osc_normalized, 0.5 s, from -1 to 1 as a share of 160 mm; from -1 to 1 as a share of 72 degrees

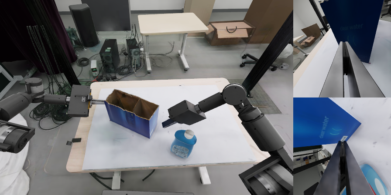R 483 -71 100, -3 71 -70, 25 -67 -70, 0. L 613 240 91, 18 -94 -28, -95 -10 -28, 0. Base. Head 2 48. Camera 149 3 655, 67 2 -74, 3 -100 0

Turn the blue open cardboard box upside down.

[-0.007, 0.016, -0.006, 0.001, 0.001, 0.004, 1.00, 0.001, -0.006, 0.002, 0.000, 0.000, 0.000, 1.00, 0.000, 0.000, 0.000, 0.000, 0.000]
